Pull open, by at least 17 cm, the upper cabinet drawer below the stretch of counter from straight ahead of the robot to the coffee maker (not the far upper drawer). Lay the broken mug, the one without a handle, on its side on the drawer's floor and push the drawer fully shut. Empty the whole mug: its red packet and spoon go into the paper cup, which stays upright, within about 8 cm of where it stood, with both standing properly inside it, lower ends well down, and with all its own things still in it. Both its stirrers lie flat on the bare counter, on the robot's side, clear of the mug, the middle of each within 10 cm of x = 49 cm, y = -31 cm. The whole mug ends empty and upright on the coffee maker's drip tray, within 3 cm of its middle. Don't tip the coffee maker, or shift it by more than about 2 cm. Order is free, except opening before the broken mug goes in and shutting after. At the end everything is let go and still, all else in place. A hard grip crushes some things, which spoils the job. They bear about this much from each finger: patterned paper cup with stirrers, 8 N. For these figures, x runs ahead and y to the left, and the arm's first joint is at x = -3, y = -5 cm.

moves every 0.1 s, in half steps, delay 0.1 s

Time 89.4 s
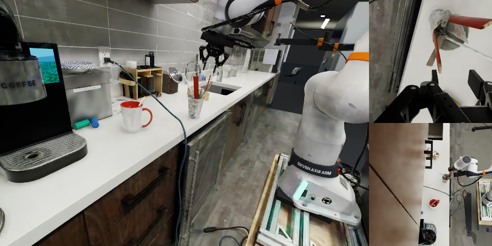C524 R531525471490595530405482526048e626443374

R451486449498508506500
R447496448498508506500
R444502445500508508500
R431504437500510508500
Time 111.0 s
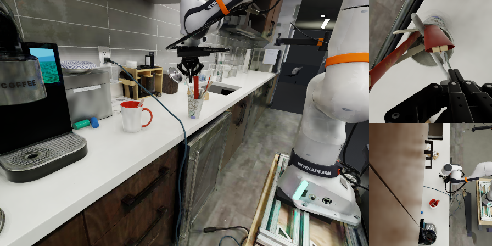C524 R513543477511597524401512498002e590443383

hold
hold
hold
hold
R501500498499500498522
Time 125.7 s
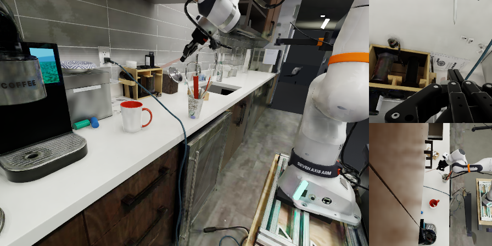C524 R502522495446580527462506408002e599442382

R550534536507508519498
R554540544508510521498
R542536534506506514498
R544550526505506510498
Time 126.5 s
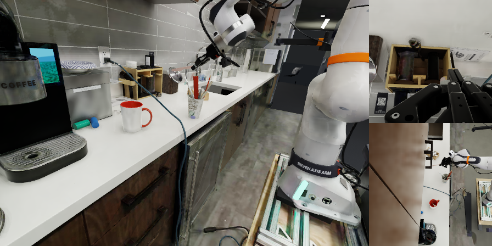C524 R518533505435567536453502412002e597443385

R556586501504504507498
R537562497
R536562492502500507498
R538564491501500509498
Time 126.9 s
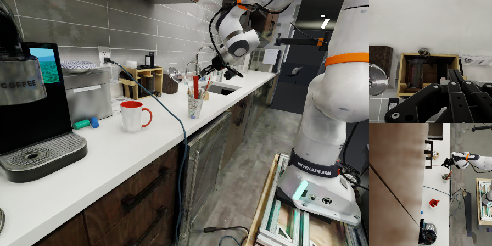C524 R525545506435564541449503414002e595444388

R549576490501500509498
R542564492500498506498
R542566492502500507498
R542568492501500509498
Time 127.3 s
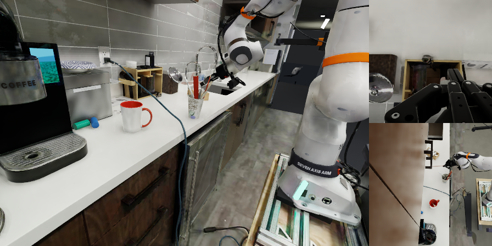C524 R532553506433562542448502415002e592445390

R547578489503500509498
R541564490502500507498
R538568491502500507498
R534574492502500507498
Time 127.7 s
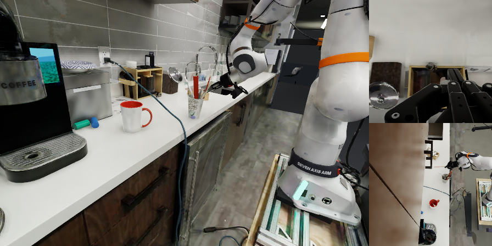C524 R538564505432558544446501416002e588447394

R531578493502500507498
R525584493
R516580495
R507570496
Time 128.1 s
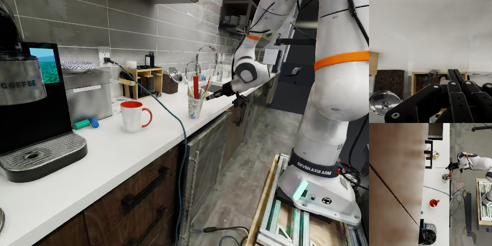C524 R542574505431557545446501416002e583450398

R503558497
R501546498
R498536501
R497528503
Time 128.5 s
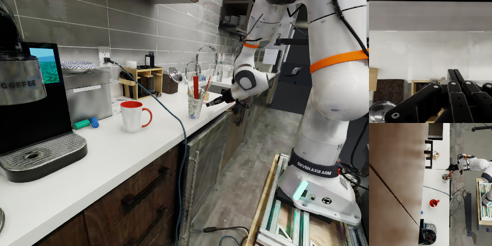C524 R543582504431557545446500416002e578454401

R497524503
R497522503
R498522501
R498522501
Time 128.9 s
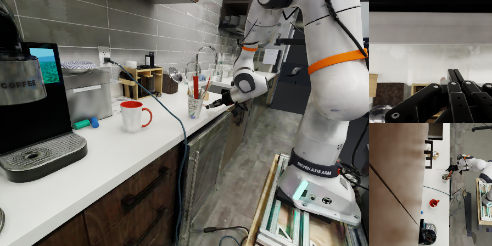C524 R543585504431557545446501416002e576456403

R498516501
R498510501
R496504501
R496502501
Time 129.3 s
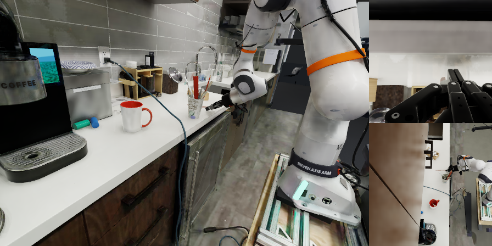C524 R543587504431557545446501416002e574457404

hold
hold
hold
hold
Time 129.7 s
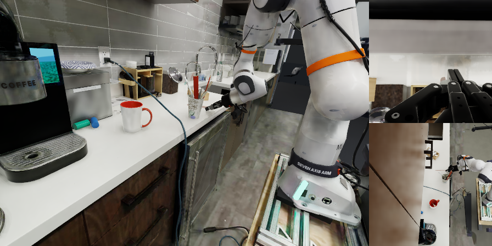C524 R542587504430556544446501416002e574457405

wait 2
R500496500484500510498
R500494500471502518498
R501494498459504525498
R503496497452504527498
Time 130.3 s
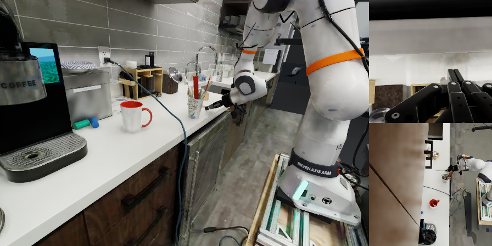C524 R542586504426554540446489416002e575458406

R501498496448504528498
R500500494446504527498
R497502495459502519498
R497506495474502509498
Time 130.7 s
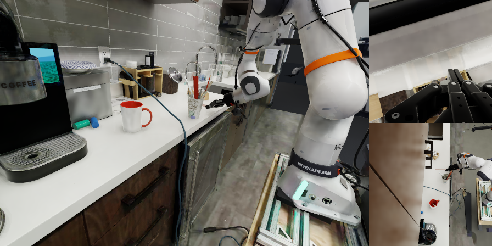C524 R543584505419550531448463423002e577459410

R496506493482500503498
R495506490487498500498
R495502490490498499498
R498502493492498500498
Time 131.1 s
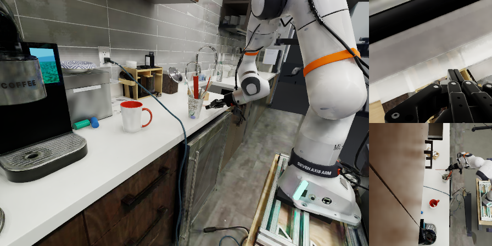C524 R542585504419551529448460425002e577460411

R499500496494498500498
hold
hold
hold
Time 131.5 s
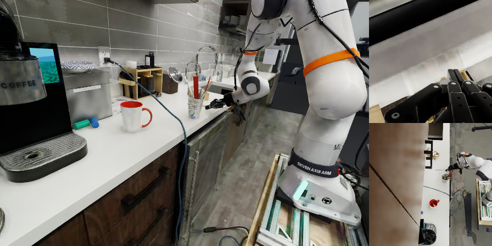C524 R542585504419552527448458425002e577460411

hold
hold
R502500501500500500524
R500500500500500500524
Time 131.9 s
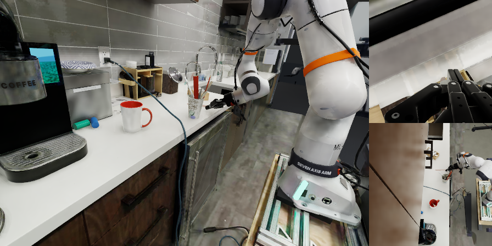C524 R542585504419551527448458425005e577460411

R500500500500500500521
R500500500500500500512
hold
hold
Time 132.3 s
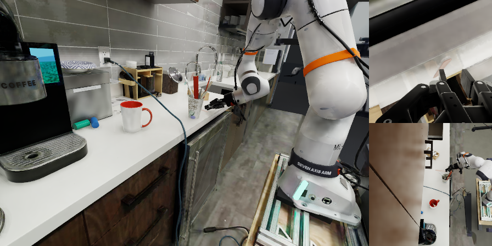C524 R542585504419551527449458425026e577460411

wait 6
R507456498
R512414493
R492374493497504495505
R468344490497508495505
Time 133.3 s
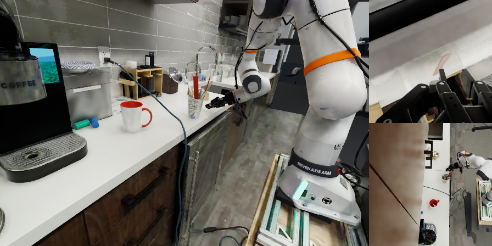C524 R543577505419553525448457426029e581455406

R440334484495510490500
R424336475495512490500
R421344470493512489500
R422352468493514489500
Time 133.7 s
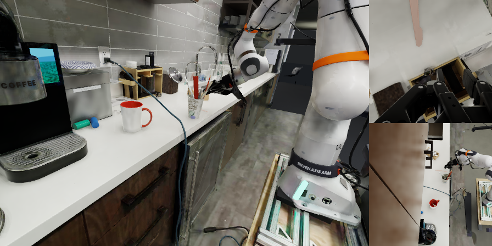C524 R532554505424559526443458429031e591447394

R423358464491514489500
R423362464491516487500
R422366453490516484500
R421370442490518484500
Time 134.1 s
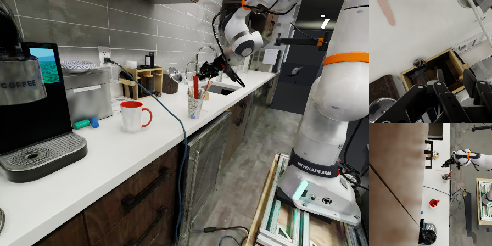C524 R521537501430566526436458435031e599443386

R415380428488520484500
R412390419489522482500
R418418418488520484500
R427442425488520484500
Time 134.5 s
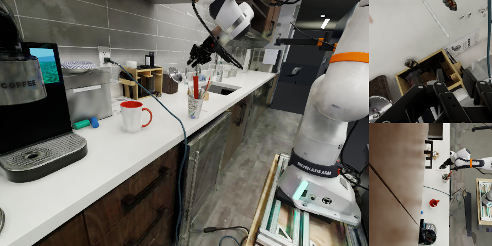C524 R506521489442577526426462445031e604441378

R433460433490520484500
R455474455493514489500
R453490454490512491500
R450504451489512488500
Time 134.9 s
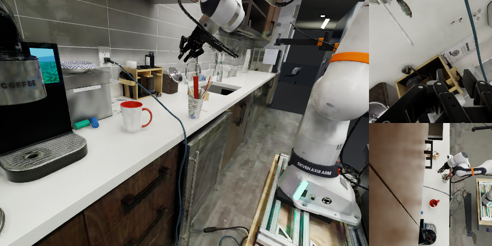C524 R498519482449582527420465452031e603440376

R438512443488512486500
R426524440486512483500
R424532441486512483500
R425538445486512483500
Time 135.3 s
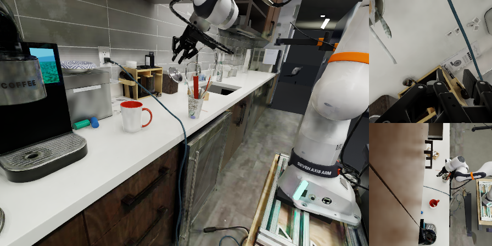C524 R489523472459588523413470461031e599441376

R440528463491508489500
R441526461491508489500
R438524456489510488500
R429526447488512486500
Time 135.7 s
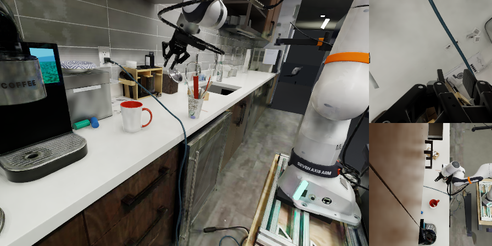C524 R483529467466591521409473467031e593442378

R435518453491508489500
R433518446491508489500
R433520438490508486500
R429520426486510485500
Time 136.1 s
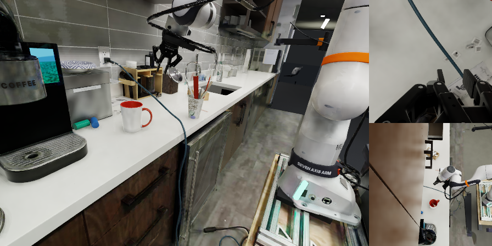C524 R475534459475595517405480475031e587444381

R439512439489506488500
R441512434491506489500
R445514429489508488500
R442516415488510486500
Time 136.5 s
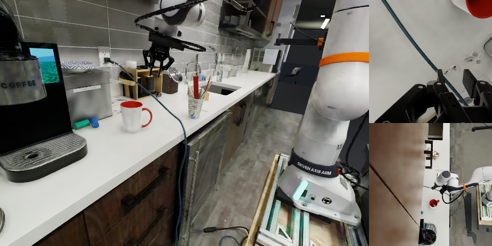C524 R469537452481597514403484480031e582446383

R450510426490506491500
R448514425491506489500
R448520423489506488500
R446524418488508486500
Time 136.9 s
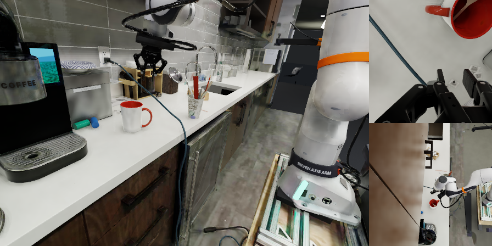C524 R464541442489599509402490486031e576448384

R449520428491506489500
R451520435492504491500
R457516443492504493500
R462514446492504493500
